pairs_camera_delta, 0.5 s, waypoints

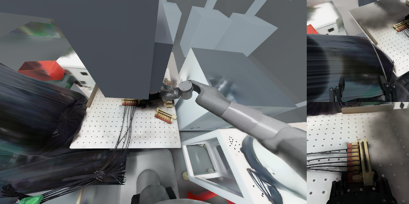R -78 -5 507, -93 19 32, 1 -85 53, 53. L -519 62 159, 25 -32 91, 91 40 -11, 70. Camera 453, 11 -52 -85

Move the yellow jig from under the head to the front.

R: position x=+3 y=-16 z=-23 rotation rx=+0.3 ry=+0.1 rz=+0.1 grip=-41
